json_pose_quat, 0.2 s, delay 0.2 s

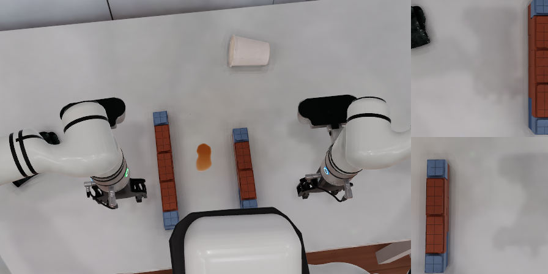R 231 -207 153, 0 0 -100, 1 -100 0, 46. L 256 154 188, 0 0 -100, 0 -100 0, 47. Camera -11 40 1162, 35 -5 -94, -13 -99 0
{"right": {"position": [0.231, -0.207, 0.153], "rotation": [0.001, -1.000, -0.003, 0.000], "gripper": 0.046}, "left": {"position": [0.256, 0.154, 0.188], "rotation": [0.000, 1.000, 0.001, 0.001], "gripper": 0.047}}

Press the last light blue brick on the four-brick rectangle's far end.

{"done": true}
